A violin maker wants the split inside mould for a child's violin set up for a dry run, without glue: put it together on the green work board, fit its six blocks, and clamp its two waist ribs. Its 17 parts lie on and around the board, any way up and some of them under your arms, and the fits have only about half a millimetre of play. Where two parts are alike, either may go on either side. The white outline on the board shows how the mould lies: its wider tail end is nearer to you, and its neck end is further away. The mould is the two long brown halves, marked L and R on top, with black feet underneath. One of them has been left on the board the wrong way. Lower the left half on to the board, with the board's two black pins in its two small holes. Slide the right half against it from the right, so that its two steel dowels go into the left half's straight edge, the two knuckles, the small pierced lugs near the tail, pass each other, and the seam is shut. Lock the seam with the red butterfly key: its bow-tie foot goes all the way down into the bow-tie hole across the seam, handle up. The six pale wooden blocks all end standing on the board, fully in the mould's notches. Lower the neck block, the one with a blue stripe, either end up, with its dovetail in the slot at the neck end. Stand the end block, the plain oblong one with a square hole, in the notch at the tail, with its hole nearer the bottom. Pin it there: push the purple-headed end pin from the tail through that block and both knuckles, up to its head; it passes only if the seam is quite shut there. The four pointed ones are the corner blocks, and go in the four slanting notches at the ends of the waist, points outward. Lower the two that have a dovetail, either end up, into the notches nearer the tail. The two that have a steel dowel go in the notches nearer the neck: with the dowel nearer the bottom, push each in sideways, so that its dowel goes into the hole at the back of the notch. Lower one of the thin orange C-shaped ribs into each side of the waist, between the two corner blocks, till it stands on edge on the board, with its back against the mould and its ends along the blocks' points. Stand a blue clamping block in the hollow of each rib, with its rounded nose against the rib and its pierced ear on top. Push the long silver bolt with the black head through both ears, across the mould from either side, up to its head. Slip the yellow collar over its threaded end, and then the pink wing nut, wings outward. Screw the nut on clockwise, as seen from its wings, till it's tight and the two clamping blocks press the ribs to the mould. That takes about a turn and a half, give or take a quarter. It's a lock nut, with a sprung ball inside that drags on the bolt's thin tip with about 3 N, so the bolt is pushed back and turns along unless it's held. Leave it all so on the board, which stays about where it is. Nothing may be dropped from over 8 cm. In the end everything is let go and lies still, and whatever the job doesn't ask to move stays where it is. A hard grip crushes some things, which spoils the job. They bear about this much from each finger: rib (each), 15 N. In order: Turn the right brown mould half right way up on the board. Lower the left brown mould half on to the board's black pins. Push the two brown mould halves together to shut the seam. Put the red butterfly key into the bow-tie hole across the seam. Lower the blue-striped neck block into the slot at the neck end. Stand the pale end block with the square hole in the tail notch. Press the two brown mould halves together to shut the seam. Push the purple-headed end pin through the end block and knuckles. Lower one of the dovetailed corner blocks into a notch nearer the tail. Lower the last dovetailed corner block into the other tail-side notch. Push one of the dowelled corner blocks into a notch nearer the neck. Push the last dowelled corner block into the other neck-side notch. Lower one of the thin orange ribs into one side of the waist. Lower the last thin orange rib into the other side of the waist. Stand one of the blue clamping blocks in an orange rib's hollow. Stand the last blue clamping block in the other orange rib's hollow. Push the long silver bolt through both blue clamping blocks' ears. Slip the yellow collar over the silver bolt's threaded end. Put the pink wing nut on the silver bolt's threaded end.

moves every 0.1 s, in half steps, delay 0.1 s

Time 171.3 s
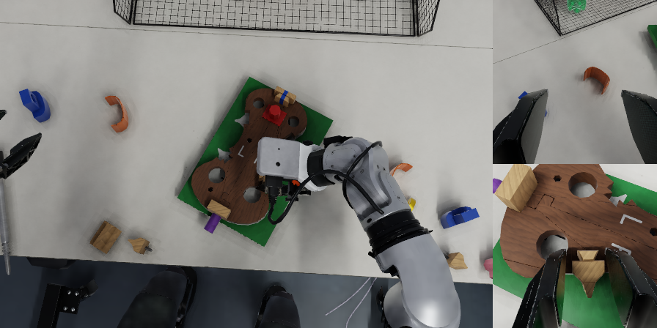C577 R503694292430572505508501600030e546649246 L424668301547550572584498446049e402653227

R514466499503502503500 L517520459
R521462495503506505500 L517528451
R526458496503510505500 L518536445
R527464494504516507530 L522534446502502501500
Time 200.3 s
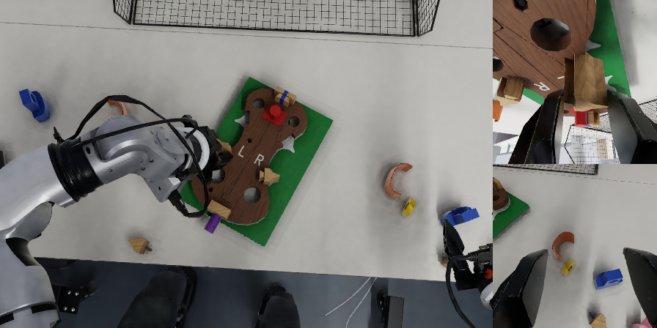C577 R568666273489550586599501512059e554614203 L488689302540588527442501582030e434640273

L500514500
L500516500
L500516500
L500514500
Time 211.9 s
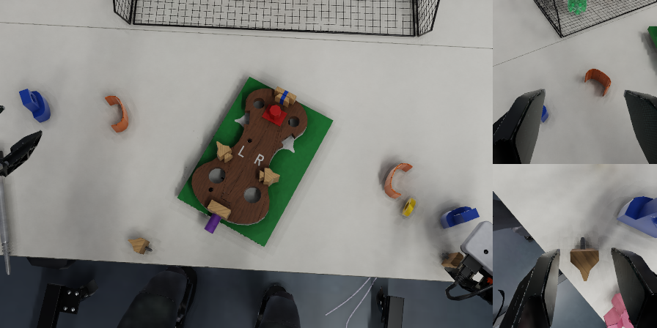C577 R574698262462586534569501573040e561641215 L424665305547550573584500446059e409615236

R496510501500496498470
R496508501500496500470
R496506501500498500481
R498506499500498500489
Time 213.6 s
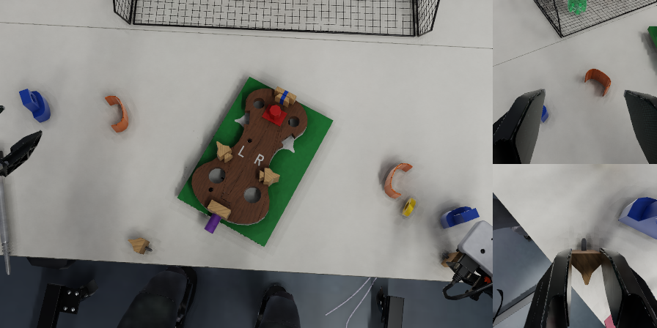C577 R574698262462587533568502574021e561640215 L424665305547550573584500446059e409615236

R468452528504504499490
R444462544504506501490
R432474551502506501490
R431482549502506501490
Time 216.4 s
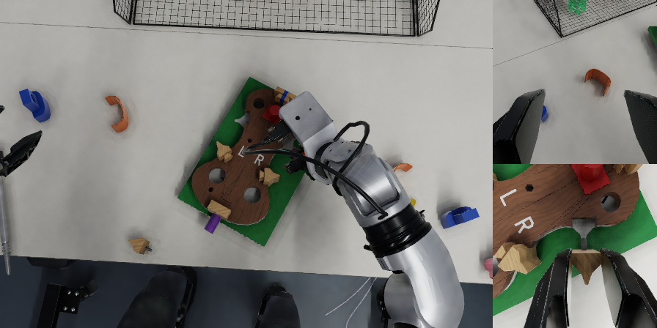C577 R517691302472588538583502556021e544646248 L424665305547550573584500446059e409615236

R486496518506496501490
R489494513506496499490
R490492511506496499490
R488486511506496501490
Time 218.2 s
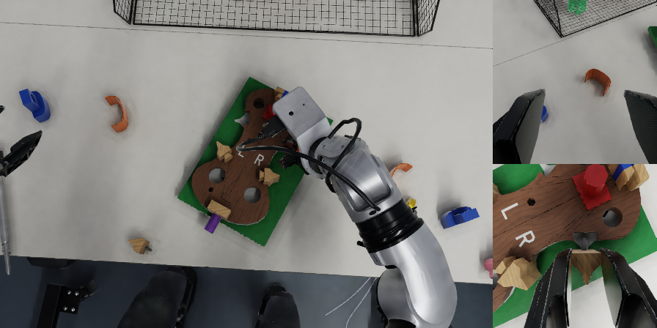C577 R515690305471586541582500558021e543646249 L424665305547550573584500446059e409615236

R499512502
R502512500
R501514498
R501512496
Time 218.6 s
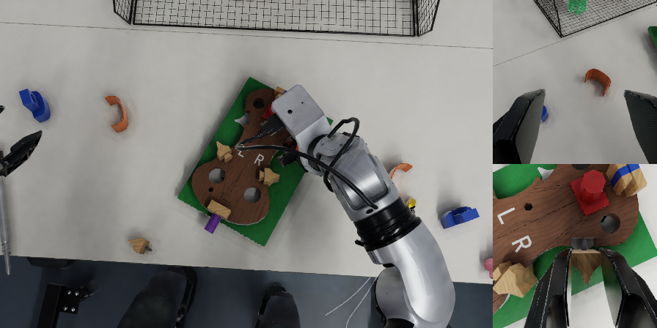C577 R514691306471586542581499558021e542646250 L424665305547550573584500446059e409615236

R501512496
R501512496
R501510496
R501510496
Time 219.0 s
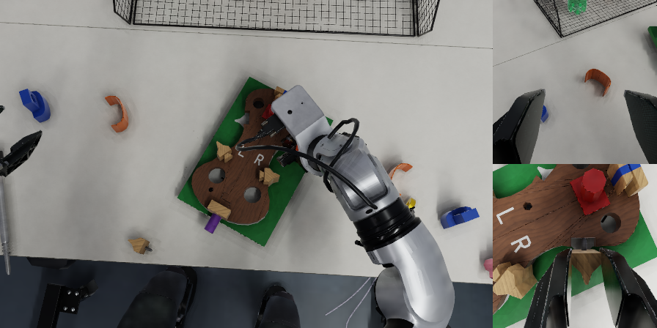C577 R514692306471586542581499558021e542647250 L424665305547550573584500446059e409615236

R501510496
R501508496
R501504498
hold
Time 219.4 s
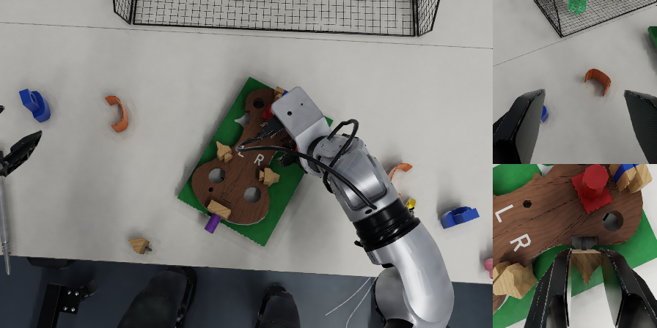C577 R514692305471586541581500558021e542647250 L424665305547550573584500446059e409615236

hold
R499500502
R497498507
R496498509
R494498510
R492498510
R492498510
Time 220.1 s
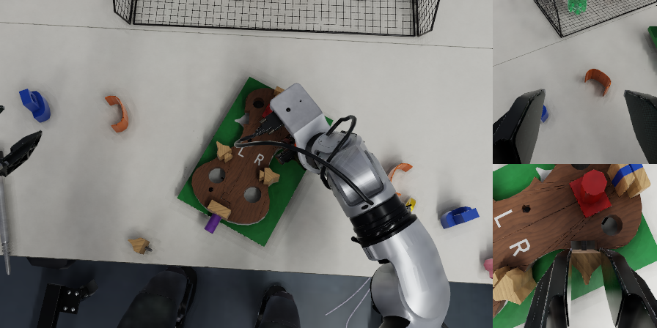C577 R514692307471586541581500558021e541646251 L424665305547550573584500446059e409615236

R492498510
R494498508
R495498505
R497498505
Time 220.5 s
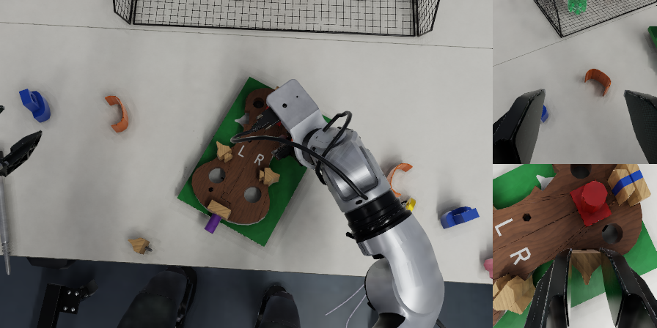C577 R513692308471586541581500558021e540646252 L424665305547550573584500446059e409615236

R497498503
hold
hold
hold
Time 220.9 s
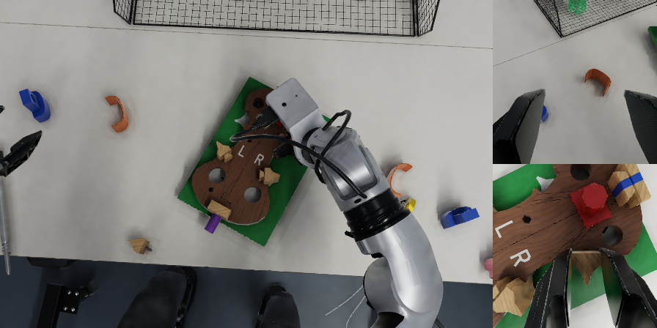C577 R513692308471586541581500558021e539646252 L424665305547550573584500446059e409615236

R498498500502500500523
R498498500502500501523
R498498500502500501517
hold
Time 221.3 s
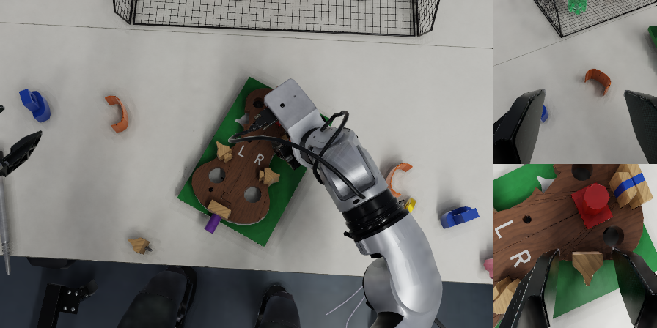C577 R512693308471586541581499558043e539646252 L424665305547550573584500446059e409615236

hold
hold
hold
R505486495 L509526484492502508482
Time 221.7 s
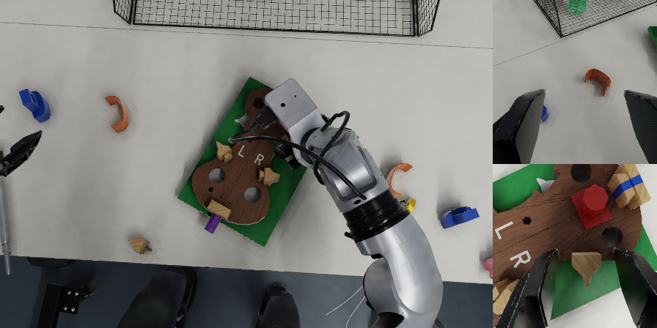C577 R512692308471586542581499558043e540646252 L424665305547550573584500446059e409615236

R508472490 L519550467481504517482
R507474488 L521548466481504517489
R512468483500502500500 L524548462483506514500
R522464479504504501500 L525552457485508514500
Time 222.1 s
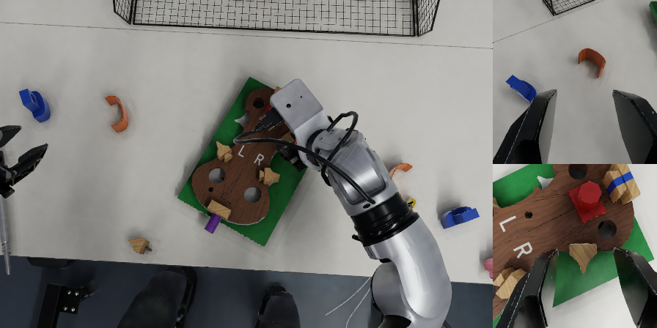C577 R514688307471586542582499558043e543645250 L426672300543560567583501445041e409615236

R529460475505504503500 L527558450483510516500e494508493
R537468467510508506517 L530556446487510513500e494508491
R549470462514512507517 L533558437487510513500
R552470459516514509510 L531562431484510512500
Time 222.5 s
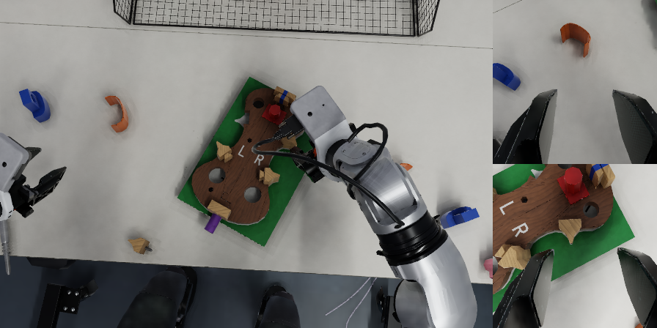C577 R523684301473583548585498552059e549645243 L430681292541569560581504441041e409615235

R551464462518514508500 L540548433489512507500
R553466463521514510500 L544542432495512503500
R555466465521514510500 L548538431496512501500
R556462466523514509500 L554530432500508498500
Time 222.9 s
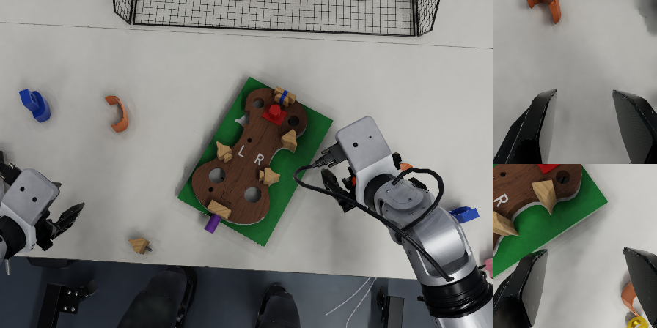C577 R534680293475578558590497543059e557645229 L436689281540573555577505437041e408616236

R556460466523514509500 L557522429503506495500
R556462468523514509500 L559518429504504491500
R555458471525514511500 L559508435509498486500
R559456470527516510500 L556498442512492483500
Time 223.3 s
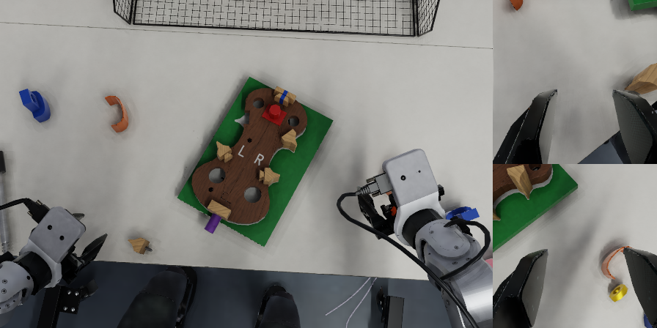C577 R546677285479571567595498532059e561642214 L444693271542570558577506437041e406620238

R560452474528516508500e496460421 L555492446514490480500
R561444478530514507500e492476430 L547488456514486480500
R558440483530512505500 L537486467512484483500
R556444485528514504500 L527484475511484485500
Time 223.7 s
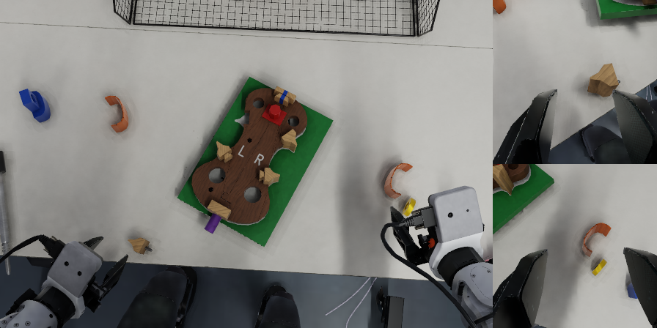C577 R555674278481562576597502523059e560639201 L450692264542561568583505445041e404629240

R551456488520512499500 L522484479507488488500
R542470488514510499500 L517488484506490488500
R538482485510508500500 L513490487506490488500
R535490484506508501500 L513494487504490489500
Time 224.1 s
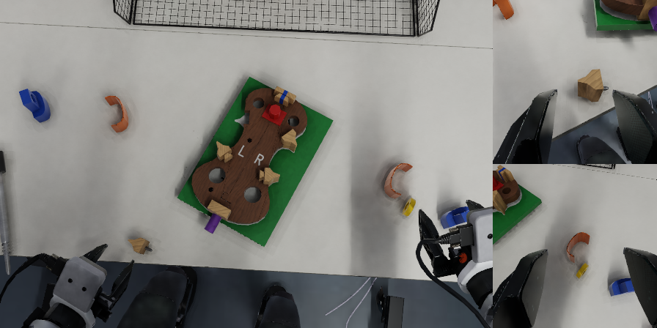C577 R562668276485553583599501517059e559641195 L452691263539555574587504452041e403635240

R529492485504508501500 L509494488502492491500
R526494488504506499500 L510494489503494493500
R524496488502506500500 L508496490501494494500
R524498488502506500500 L510496489500494492500
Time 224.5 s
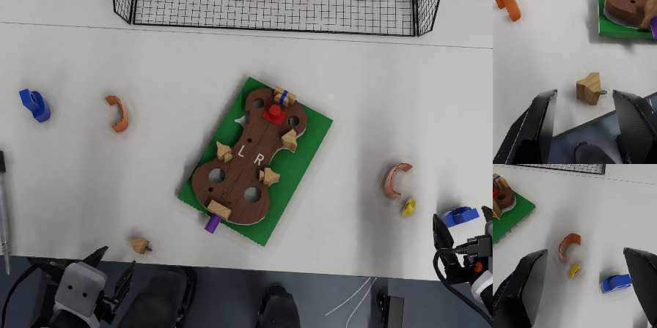C577 R565666274487550585599501514059e558642193 L452690263536551578590503456041e402639240

R524498486502506500500 L510496489501494494500
R520500487 L510494489501496494500
R514502491 L510494491
R511502493 L508494492
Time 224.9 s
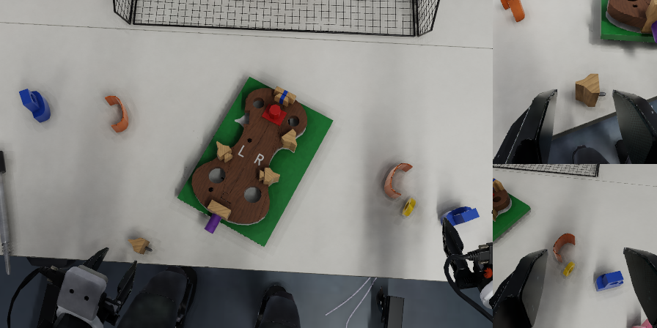C577 R567665273488549586599501513059e558643192 L453690262534550580591502459041e402642239

R509504494 L510496491499502494500
R509504494 L510496491499502494500
R507506494 L506496492
R505504497 L503498495
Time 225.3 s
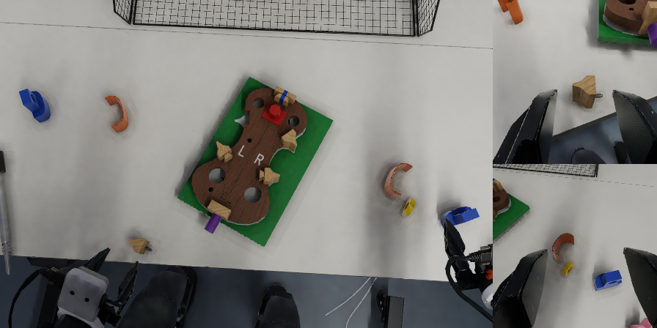C577 R568666273489549586599501512059e557643192 L453690262535549580591502459041e402642239

R504502499 L503498497
hold
hold
hold
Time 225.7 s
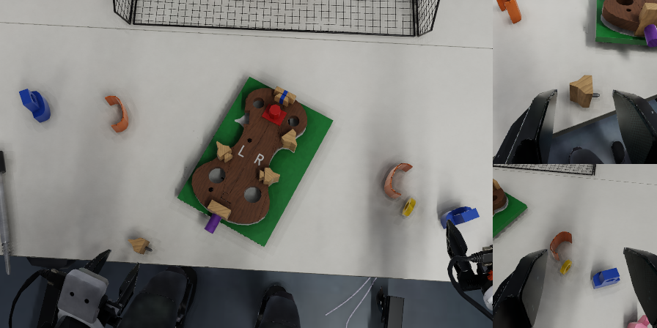C577 R569666272490550586599501511059e557643192 L454689262536549580591500459041e402643239

hold
L504512509
L508524519
L505534523
L503532524
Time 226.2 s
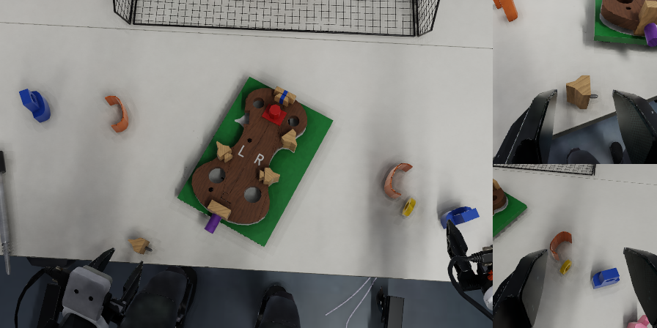C577 R569666272490550586599501512059e557643192 L455692263536549579591499459041e403645240

L503526520
L502522518
L502518516
L500516516
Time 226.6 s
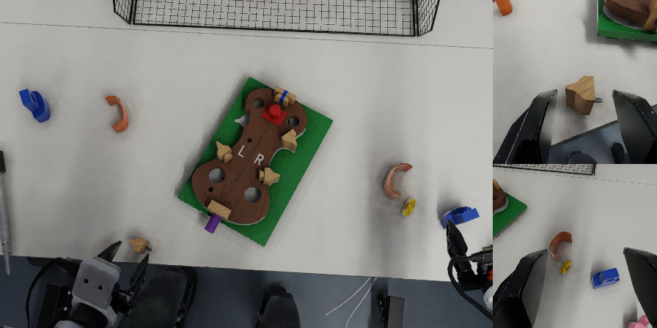C577 R569666272490550586599501512059e557643192 L456696266536550579591500459041e404649241

L501514514
L501514514
L501512514
L499510513
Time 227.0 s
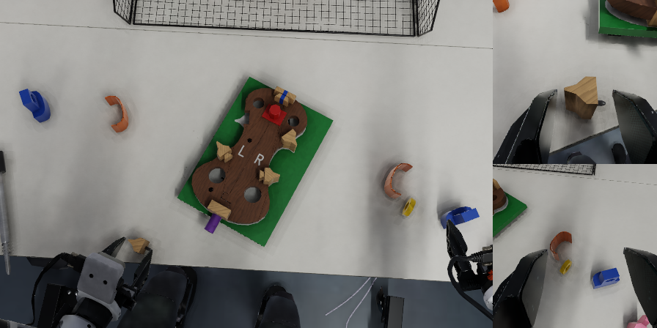C577 R569666272490550586599501512059e557643192 L457698267536550579591500459041e404650242

L498506511500500502470
L500502508500500500470
L499500506500500500482
L497500507500498500489
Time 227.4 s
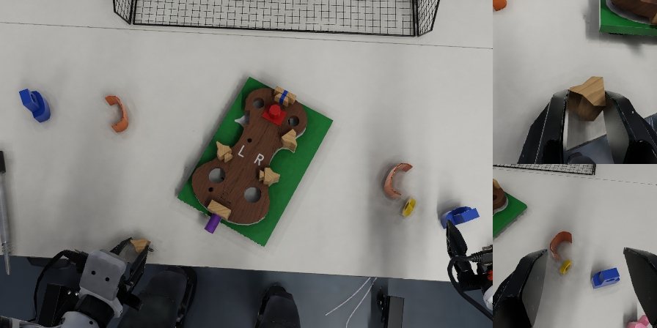C577 R569666272490550586599501512059e557643192 L457699268536550579591500458023e404651242

L497500507500498502489
L497500505500498502489
hold
hold
